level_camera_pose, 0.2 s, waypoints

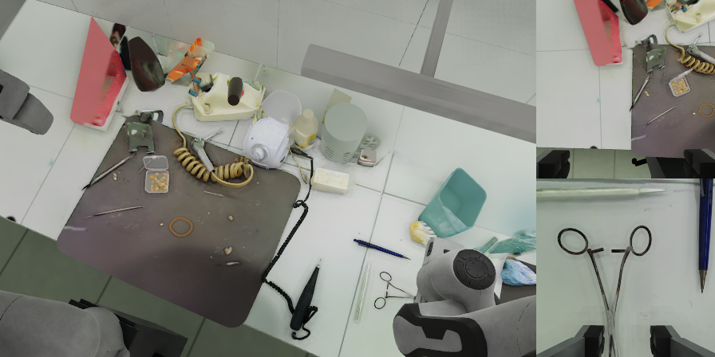R 337 1071 147, -1 100 2, 30 -1 95, 33. L -463 768 409, 1 100 4, 93 0 -36, 78. Camera 1105, 0 93 36, 100 0 0
R584768287499600502530499595033 L384692352501600504593500464078

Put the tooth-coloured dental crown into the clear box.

R578756287500600500535500594028
